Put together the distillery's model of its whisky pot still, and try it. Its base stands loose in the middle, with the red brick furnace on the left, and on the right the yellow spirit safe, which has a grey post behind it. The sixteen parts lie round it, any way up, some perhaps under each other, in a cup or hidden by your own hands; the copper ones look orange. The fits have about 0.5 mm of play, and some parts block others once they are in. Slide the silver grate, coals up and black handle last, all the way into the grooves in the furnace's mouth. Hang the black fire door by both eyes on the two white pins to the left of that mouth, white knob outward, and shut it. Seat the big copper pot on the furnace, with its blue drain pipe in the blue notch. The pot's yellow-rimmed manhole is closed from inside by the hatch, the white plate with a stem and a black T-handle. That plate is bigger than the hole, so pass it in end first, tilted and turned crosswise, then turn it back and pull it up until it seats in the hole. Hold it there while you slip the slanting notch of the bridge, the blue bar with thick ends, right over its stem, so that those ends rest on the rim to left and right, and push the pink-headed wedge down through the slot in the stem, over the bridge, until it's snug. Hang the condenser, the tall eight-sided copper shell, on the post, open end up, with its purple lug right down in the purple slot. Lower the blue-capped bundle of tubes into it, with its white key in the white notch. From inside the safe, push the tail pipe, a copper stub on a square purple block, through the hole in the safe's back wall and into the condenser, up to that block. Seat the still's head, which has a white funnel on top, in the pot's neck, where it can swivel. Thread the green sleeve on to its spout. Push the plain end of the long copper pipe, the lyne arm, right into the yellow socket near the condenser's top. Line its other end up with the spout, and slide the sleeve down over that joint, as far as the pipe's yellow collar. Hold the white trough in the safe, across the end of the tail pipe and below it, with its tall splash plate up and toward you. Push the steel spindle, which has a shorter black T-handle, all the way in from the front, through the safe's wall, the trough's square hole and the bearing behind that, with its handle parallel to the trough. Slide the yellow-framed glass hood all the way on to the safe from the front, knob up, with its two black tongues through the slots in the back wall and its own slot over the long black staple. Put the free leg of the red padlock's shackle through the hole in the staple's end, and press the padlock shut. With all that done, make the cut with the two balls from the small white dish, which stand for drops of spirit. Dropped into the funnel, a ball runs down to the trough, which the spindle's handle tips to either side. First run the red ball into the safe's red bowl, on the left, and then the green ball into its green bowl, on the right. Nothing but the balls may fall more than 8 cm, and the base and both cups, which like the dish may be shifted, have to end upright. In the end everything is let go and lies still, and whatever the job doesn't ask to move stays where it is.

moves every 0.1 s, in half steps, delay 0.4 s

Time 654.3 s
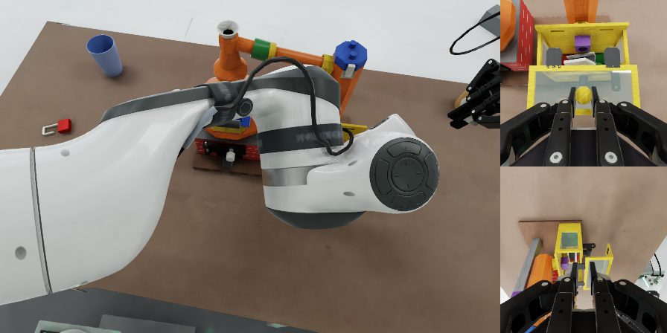C563 R592621333459591500489495401017e600559216 L544647326508587549599500485022e428568254

L507500515
L507502507
L506502499
L501500496
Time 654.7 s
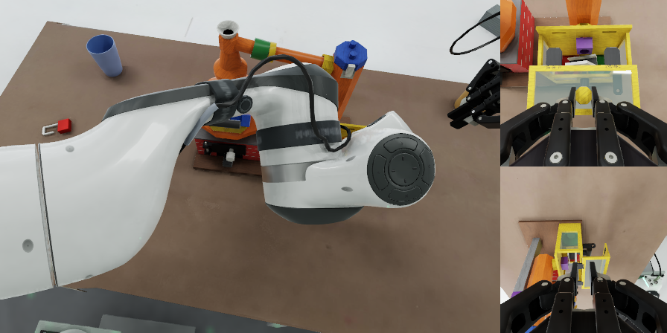C563 R592621333459591500489495401017e600559216 L544647328507587549599499486022e429569255

L497498496
L493496497
L492498499
L494498499
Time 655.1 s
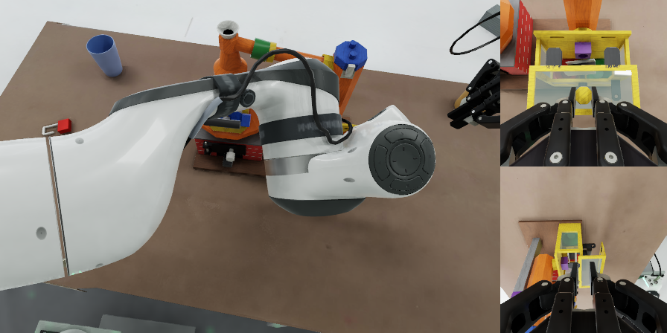C563 R592621333459591500489495401017e600559216 L545648330508587548599498487022e430570256

L494498499
L496498499
L496498499
L498498498
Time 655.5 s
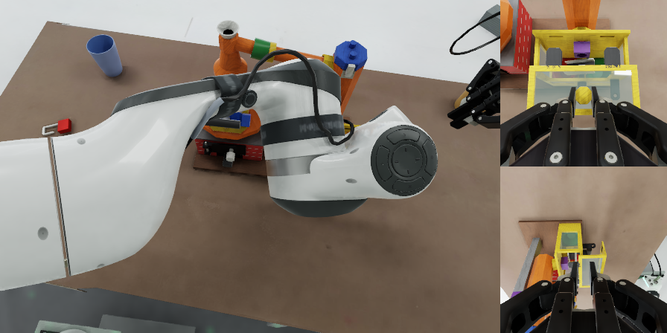C563 R592621333459591500489495401017e600559216 L545648329508587548599498487022e430570256

L498498498
L498498498
L498498498
L498498498
L498498498
L498498498
L498498498
L498498498
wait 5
L498504500500502502490
